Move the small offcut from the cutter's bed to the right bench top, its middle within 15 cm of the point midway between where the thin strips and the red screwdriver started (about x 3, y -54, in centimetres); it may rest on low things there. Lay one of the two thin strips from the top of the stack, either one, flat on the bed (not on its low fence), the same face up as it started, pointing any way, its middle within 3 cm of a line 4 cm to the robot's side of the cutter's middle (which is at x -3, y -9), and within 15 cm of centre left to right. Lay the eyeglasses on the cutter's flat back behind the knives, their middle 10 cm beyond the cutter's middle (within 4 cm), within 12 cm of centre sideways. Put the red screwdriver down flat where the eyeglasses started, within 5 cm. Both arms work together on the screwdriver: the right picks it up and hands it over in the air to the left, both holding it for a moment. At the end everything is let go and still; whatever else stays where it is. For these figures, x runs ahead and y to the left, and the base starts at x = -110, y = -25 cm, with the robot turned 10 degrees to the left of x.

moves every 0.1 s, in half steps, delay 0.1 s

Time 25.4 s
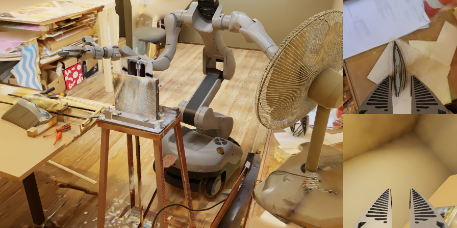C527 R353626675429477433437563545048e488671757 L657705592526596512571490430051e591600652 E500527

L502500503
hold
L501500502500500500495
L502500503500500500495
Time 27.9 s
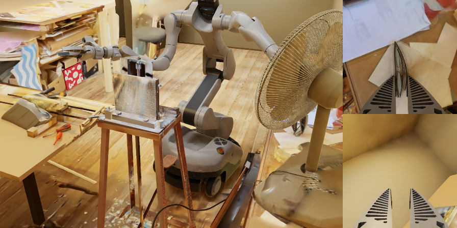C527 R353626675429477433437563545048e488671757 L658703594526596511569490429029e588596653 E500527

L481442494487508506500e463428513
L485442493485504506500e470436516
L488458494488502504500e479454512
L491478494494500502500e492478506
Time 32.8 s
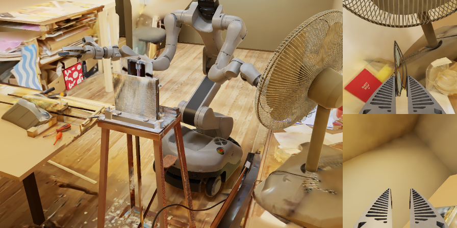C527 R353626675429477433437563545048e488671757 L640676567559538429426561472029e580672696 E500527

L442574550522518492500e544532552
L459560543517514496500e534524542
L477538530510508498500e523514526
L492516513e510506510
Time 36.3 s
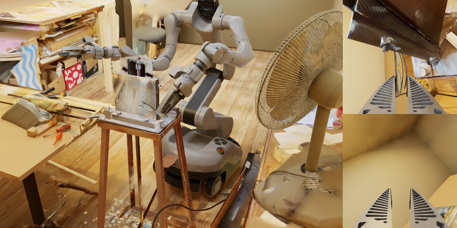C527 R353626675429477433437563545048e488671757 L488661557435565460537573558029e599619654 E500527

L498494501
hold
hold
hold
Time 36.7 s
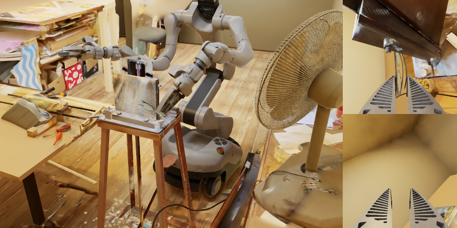C527 R353626675429477433437563545048e488671757 L488660557435565460537573557029e598618654 E500527

hold
L494506502501502497500e493498500
L478522510502506492500e472486498
L463540521503512483500e448470495
L456542528501518477500e432456496
L460532533500518476500e428450498
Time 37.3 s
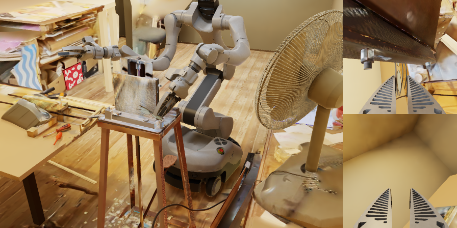C527 R353626675429477433437563545048e488671757 L483669561440573467550567555029e590614653 E500527

L470522530500516478500e439452503
L483508517498510487500e459466504
L493498505498504494500e482484503
hold
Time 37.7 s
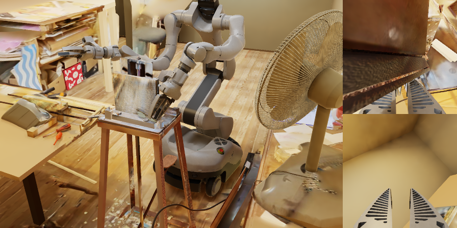C527 R353626675429477433437563545048e488671757 L479672566445579471561561551029e582607653 E500527

hold
hold
hold
L502500499500500500514
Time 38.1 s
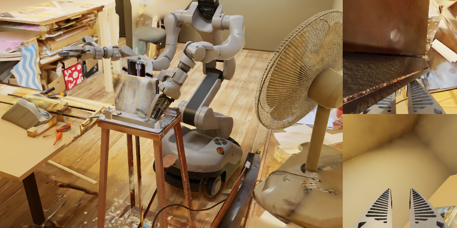C527 R353626675429477433437563545048e488671757 L479672566446579471561561551029e581607653 E500527

L500500500500500500510
L500500500500500500505
hold
hold
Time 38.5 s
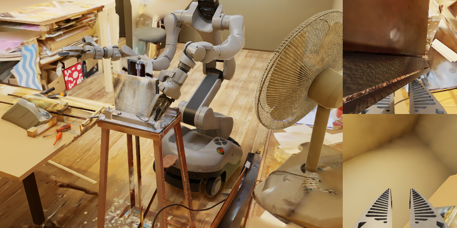C527 R353626675429477433437563545048e488671757 L479672566446579471561561551039e581607653 E500527

hold
L503494498
L509488496
L512486496
L514486495
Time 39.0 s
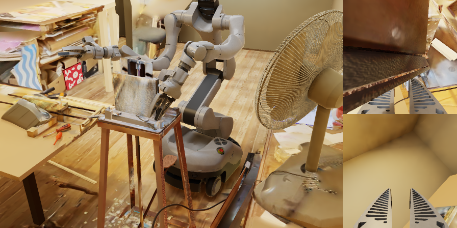C527 R353626675429477433437563545048e488671757 L480671565446579471561560551039e582606653 E500527

L517484496
L520480498
L522480497
L516490499e519486496
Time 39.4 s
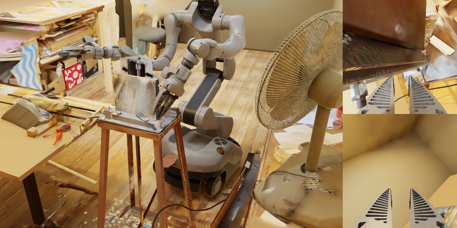C527 R353626675429477433437563545048e488671757 L484667564446579471561561551039e584605652 E500527

L517490500501498502513e522488497
L525472487499492503513
L526476489498492501508
L522488497500494500500
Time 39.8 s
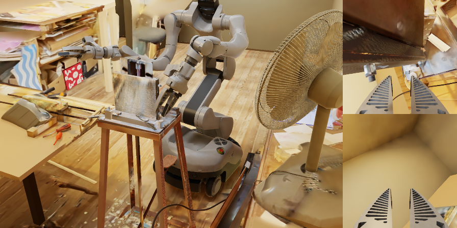C527 R353626675429477433437563545048e488671757 L487663563446578469559562552050e589604652 E500527

L524496500503490501527
L526494499503488501527e526494499
L526494499502486499514e526488499
L522482490500488500500
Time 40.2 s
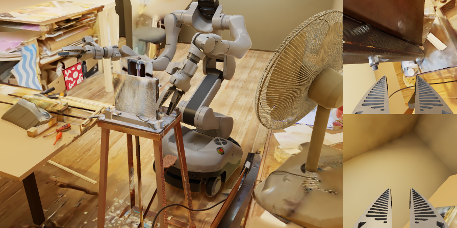C527 R353626675429477433437563545048e488671757 L492662563449579466556560557075e593604652 E500527

L508488497
hold
hold
hold
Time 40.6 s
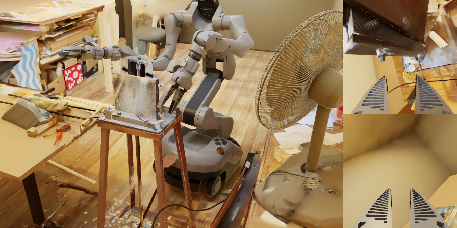C527 R353626675429477433437563545048e488671757 L493660562450579465555561558075e595603652 E500527

L503496508498506497500e507492500
L513486518486520487500e522474500
L529482536478536476500e541454503
L551492550478546469500e553444507
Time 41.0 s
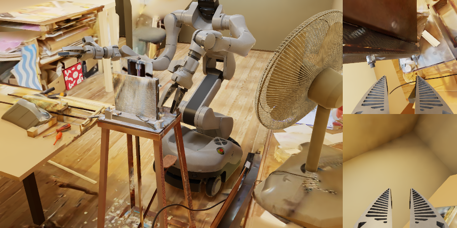C527 R353626675429477433437563545048e488671757 L496661567453582466568558545075e598599652 E500527

L571510560486546469500e558444511
L575522560492538474500e557456512
L556514539497524485500e541472510
L523500516499510496500e519486506
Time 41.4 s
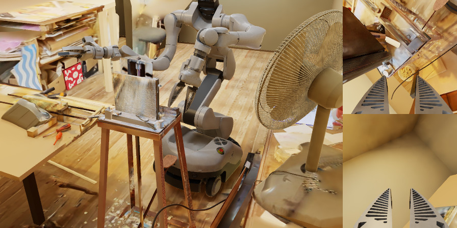C527 R353626675429477433437563545048e488671757 L509667579462588473587544521075e607591653 E500527

L501492502
L496496501
L497498502
L497500502
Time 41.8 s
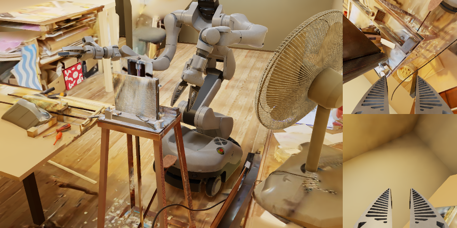C527 R353626675429477433437563545048e488671757 L510666579462588473588544520075e607590654 E500527

hold
L488504511498506497500e492496498
L466512531490522482500e463482496
L444514549479542466500e430464497
L442504550469552456500e410448504
